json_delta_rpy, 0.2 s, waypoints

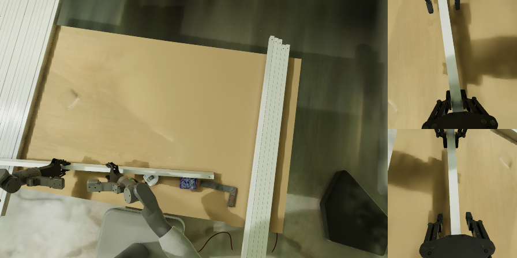R 404 114 68, 27 66 -70, 90 8 42, 46. L 393 291 58, 38 -47 -80, -91 -2 -42, 19. Camera 360 -260 1466, 20 4 -98, 18 -98 0

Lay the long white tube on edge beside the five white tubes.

{"right": {"position": {"x": 6.0, "y": 0.7, "z": -10.6}, "rotation": {"roll": 0.1, "pitch": 0.0, "yaw": 0.2}, "grip": 0.62}, "left": {"position": {"x": 0.1, "y": 0.2, "z": 0.2}, "rotation": {"roll": 0.0, "pitch": 0.1, "yaw": -0.1}, "grip": 0.00}}
